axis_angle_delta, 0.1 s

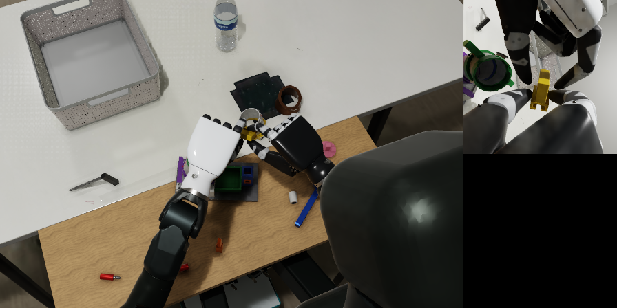R 459 -43 248, 72 65 -24, 44 -16 88, 17, tips -21 56 216, -15 90 209, -21 60 145, -42 70 137, -64 81 133. L 463 -32 253, 33 -80 -50, 47 -32 82, 25, tips 24 93 185, 18 140 182, 26 99 132, 45 106 120, 66 117 112. Camera -4 184 1107, 44 -18 -88, -38 -93 0

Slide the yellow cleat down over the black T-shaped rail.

right position: 0.0 0.0 0.0; rotation: -0.31 0.89 -0.35 0.4; gripper: 0.0
left position: 0.0 0.0 -0.1; rotation: 0.58 -0.55 -0.60 0.8; gripper: 0.0; thumb: 0.1 0.8 -0.2; index: 0.0 -0.6 -0.1
